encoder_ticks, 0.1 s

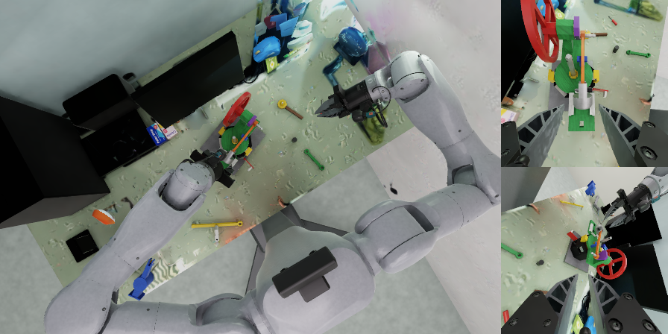R joints 58 20 -64 -102 19 -53 67, 315 -270 248, 17 81 -57, 59 38 71, 14. L joints -16 -40 32 -122 -90 44 0, 337 47 200, 14 -39 -91, -93 -37 2, 48. Camera 247 5 1154, 4 -2 -100, -50 -87 0
2707,2272,1324,888,2264,1449,2812,14,1865,1594,2407,659,1023,2544,2049,48

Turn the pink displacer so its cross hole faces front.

2707,2272,1324,888,2264,1449,2812,13,1860,1584,2408,665,1016,2545,2048,49
